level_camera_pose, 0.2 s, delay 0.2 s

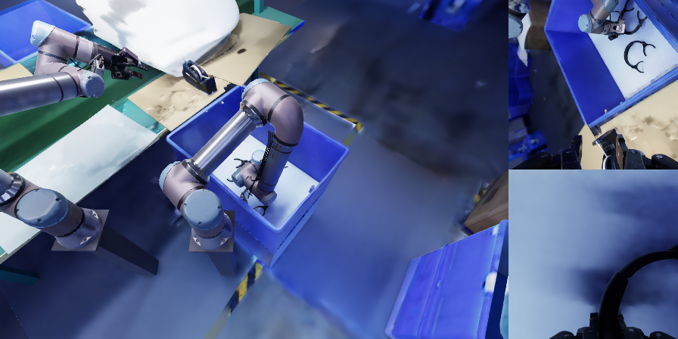R 45 1253 656, 5 100 0, -51 2 -86, 20. L -438 625 839, 69 65 31, -66 74 -8, 40. Camera 941, 0 85 53, 100 0 0
R511813414505600500449502414020 L391656460569565531434574492040

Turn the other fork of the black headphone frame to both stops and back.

R511819414505600500450502414004 L391656460569565531434574491040
